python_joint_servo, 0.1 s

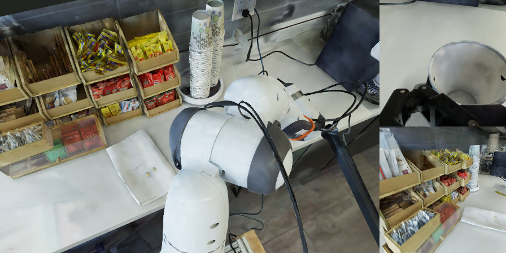R joints -29 30 -30 -104 -143 170 -15, 408 -628 89, 27 -82 -51, -95 -31 -1, 81. Camera 0 -6 860, 52 -21 -83, -39 -92 -1
arm.servo_j([-0.513, 0.520, -0.524, -1.820, -2.491, 2.974, -0.265])
arm.gripper.move(0.081)

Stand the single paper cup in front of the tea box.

arm.servo_j([-0.336, 0.376, -0.715, -1.910, -2.303, 3.032, -0.491])
arm.gripper.move(0.080)
